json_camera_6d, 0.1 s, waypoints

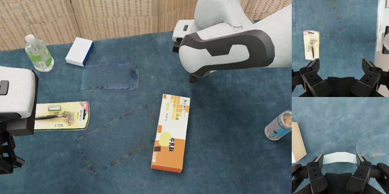R 162 -85 870, 0 45 89, 31 -85 43, 63. L -233 77 496, 1 45 89, 10 89 -45, 85. Camera 801, 0 -45 -89
{"right": {"position": [0.162, -0.085, 0.870], "rotation": [-0.950, -0.279, 0.139, 0.312, -0.848, 0.428], "gripper": 0.063}, "left": {"position": [-0.233, 0.077, 0.496], "rotation": [0.995, -0.093, 0.037, 0.100, 0.890, -0.445], "gripper": 0.085}}

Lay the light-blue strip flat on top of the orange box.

{"right": {"position": [0.153, -0.081, 0.843], "rotation": [-0.949, -0.282, 0.138, 0.314, -0.845, 0.432], "gripper": 0.024}, "left": {"position": [-0.233, 0.077, 0.496], "rotation": [0.995, -0.093, 0.037, 0.100, 0.890, -0.446], "gripper": 0.085}}
